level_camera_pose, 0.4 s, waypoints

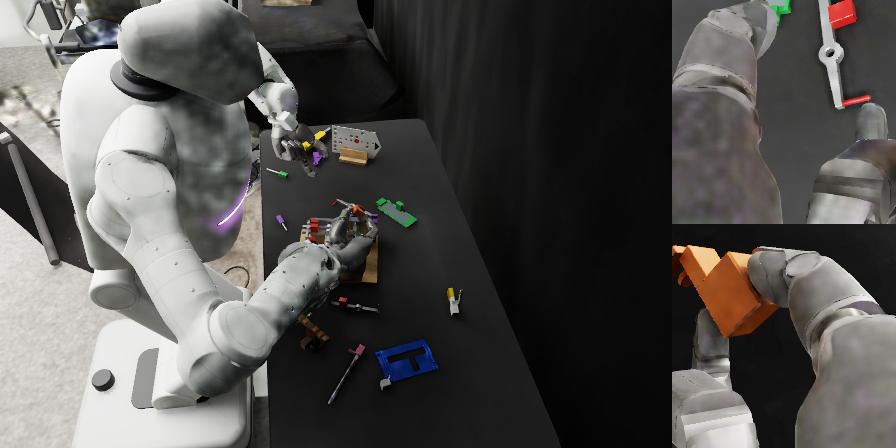R 48 830 815, 5 -4 100, -76 -65 1, 22, tips -44 -80 196, -43 -110 197, -24 -78 97, -5 -82 91, 16 -87 80. L -47 912 1094, 73 33 -60, -48 87 -11, 59, tips -52 61 200, -50 131 200, -25 77 99, -5 79 94, 14 83 85. Camera 1058, 0 73 69, 100 0 0
R512707454505496600424435501022t500500500i500500500m500500500r500500500l500500500 L488728524573533440452587489059t500500500i500500500m500500500r500500500l500500500

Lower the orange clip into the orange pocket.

R512709451512493599433426503000 L487730529568545442446584501062t500501500
